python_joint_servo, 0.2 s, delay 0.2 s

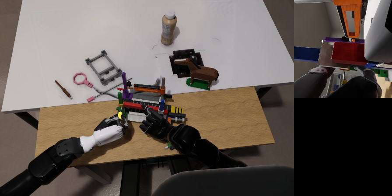R joints -34 -9 40 -14 119 -12 -70, 457 56 120, 76 63 18, 15 9 -98, 22, tips -1 94 171, -1 137 178, -14 100 120, -32 100 120, -50 102 118. L joints -33 54 -54 -12 124 4 26, 428 139 119, 91 -30 -28, -30 -95 2, 10, tips -1 106 161, -4 137 172, 7 102 116, 26 106 115, 44 111 111. Camera 117 64 872, 44 -3 -90, -8 -100 0
right.servo_j([-0.594, -0.164, 0.697, -0.247, 2.069, -0.213, -1.226])
right.gripper.move(0.022)
right.move_thumb(-0.001, 0.094, 0.171)
right.move_index(-0.001, 0.137, 0.178)
right.move_middle(-0.014, 0.100, 0.120)
right.move_ring(-0.032, 0.100, 0.120)
right.move_little(-0.050, 0.102, 0.118)
left.servo_j([-0.570, 0.950, -0.939, -0.210, 2.158, 0.066, 0.459])
left.gripper.move(0.010)
left.move_thumb(-0.001, 0.106, 0.161)
left.move_index(-0.004, 0.137, 0.172)
left.move_middle(0.007, 0.102, 0.116)
left.move_ring(0.026, 0.106, 0.115)
left.move_little(0.044, 0.111, 0.111)

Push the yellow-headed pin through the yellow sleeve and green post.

right.servo_j([-0.590, -0.167, 0.697, -0.242, 2.072, -0.206, -1.208])
right.gripper.move(0.000)
right.move_thumb(-0.001, 0.093, 0.171)
right.move_ring(-0.032, 0.100, 0.119)
left.servo_j([-0.578, 0.940, -0.935, -0.189, 2.154, 0.065, 0.469])
left.gripper.move(0.000)
left.move_thumb(-0.001, 0.105, 0.161)
